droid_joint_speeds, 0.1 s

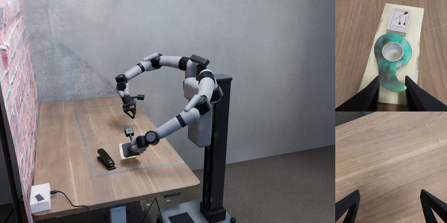R joints -86 54 -85 -84 15 -51 -83, 402 -182 107, -33 15 -93, 39 92 1, 77. L joints -64 49 -75 -69 45 -15 -63, 529 153 26, 0 -77 -64, -100 0 1, 33. Torso joints 590. Base. Camera 930 1644 819, -36 -87 -34, -92 38 0

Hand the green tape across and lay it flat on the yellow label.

[0.00, 0.01, 0.00, -0.01, 0.00, 0.01, 0.01, 0.12, 0.01, -0.02, 0.00, 0.01, -0.01, 0.00, 0.01, 0.76, 0.000, 0.000, 0.000, 0.00]
